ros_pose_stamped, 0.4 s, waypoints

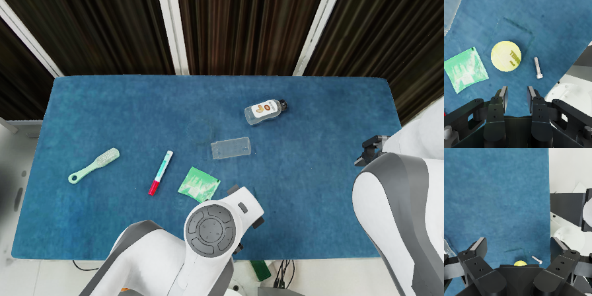R 331 -253 307, -1 1 -100, -100 1 1, 85. L 257 18 139, 13 -6 -99, -76 -65 -7, 28. Camera 173 26 880, 36 1 -93, 6 -100 1
right_pose: {position: {x: 0.3308, y: -0.2531, z: 0.3065}, orientation: {x: 0.705, y: -0.709, z: -0.005, w: 0.001}}
right_gripper: {position: 0.0850}
left_pose: {position: {x: 0.2570, y: 0.0184, z: 0.1390}, orientation: {x: -0.904, y: 0.420, z: -0.073, w: 0.003}}
left_gripper: {position: 0.0276}

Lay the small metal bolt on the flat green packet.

left_pose: {position: {x: 0.2425, y: -0.0287, z: 0.0615}, orientation: {x: -0.941, y: 0.331, z: -0.067, w: -0.023}}
